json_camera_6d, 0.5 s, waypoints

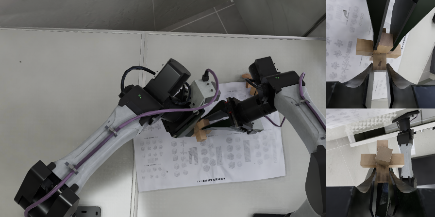R 111 39 910, -79 40 46, 22 89 -40, 19. L 66 52 910, 66 26 70, 33 74 -59, 19. Camera 1028, 0 -17 -99
{"right": {"position": [0.111, 0.039, 0.910], "rotation": [0.574, 0.215, 0.790, 0.218, 0.890, -0.401], "gripper": 0.019}, "left": {"position": [0.066, 0.052, 0.910], "rotation": [0.672, -0.624, -0.399, 0.333, 0.736, -0.590], "gripper": 0.019}}

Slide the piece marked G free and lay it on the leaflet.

{"right": {"position": [0.111, 0.039, 0.911], "rotation": [0.579, 0.221, 0.784, 0.216, 0.887, -0.409], "gripper": 0.000}, "left": {"position": [0.068, 0.053, 0.909], "rotation": [0.505, -0.858, -0.091, 0.473, 0.364, -0.802], "gripper": 0.000}}
